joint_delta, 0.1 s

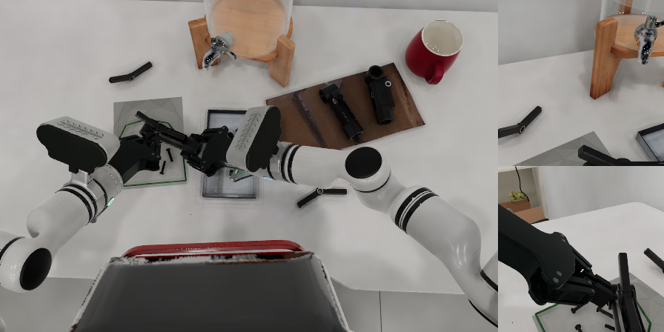R joints 29 117 -129 -52 115 27 -91, 367 81 58, 32 78 -54, 90 -43 -8, 30. L joints 12 -115 116 101 -24 -37 8, 372 149 84, 68 -31 -66, -39 -92 4, 7. Camera 105 -15 796, 29 0 -96, -1 -100 0

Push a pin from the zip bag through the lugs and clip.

R501501501502501506498470 L479514515492519511454493
